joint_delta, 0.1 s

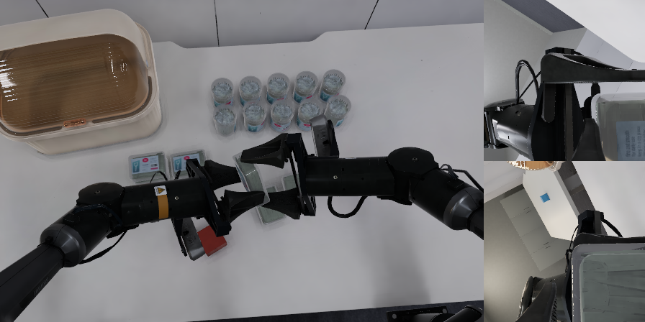R joints 23 88 -46 92 51 -10, 265 -13 264, 17 93 -32, -45 -22 -86, 97. L joints -24 91 -42 79 -53 103, 257 3 247, 15 -94 -31, 81 30 -50, 56. Camera 85 28 845, 34 -3 -94, -9 -100 0

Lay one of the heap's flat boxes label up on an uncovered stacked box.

R451469514456537522499 L508489516483519470495
